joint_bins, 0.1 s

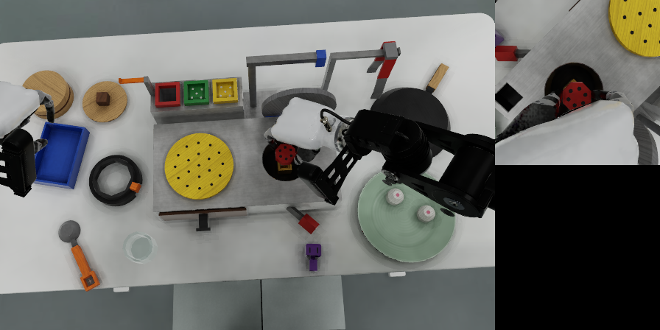R joints 75 -30 2 86 -96 16 3, 412 -59 88, -15 23 -96, 69 72 7, 35, tips -1 121 194, 1 174 211, -15 120 159, -37 126 154, -58 132 150. L joints -63 73 -30 -97 86 -34 4, 430 314 216, 4 -19 -98, 96 -26 9, 28, tips 6 105 200, 7 167 213, 18 115 159, 40 119 155, 62 123 151. Camera 150 -4 866, 30 1 -95, -5 -100 -3

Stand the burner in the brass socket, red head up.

128 128 128 129 128 128 127 0 128 128 128 128 128 128 128 128 128 128 128 128 128 128 128 128 128 128 128 128 128 128 85 128 128 128 128 128 128 128 128 128 128 128 128 128 128 128
